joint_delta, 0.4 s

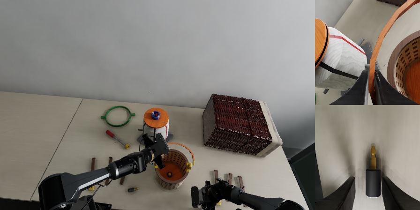R joints 36 77 -13 10 30 -59, 89 -210 20, -1 9 -100, 100 -7 -2, 31. L joints -56 80 -53 43 28 -26, 270 25 229, 66 -39 -64, -72 -56 -40, 7. Camera -111 36 962, 66 2 -75, 6 -100 3

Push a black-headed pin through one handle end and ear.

R503517507508470485499 L500500500500500500493
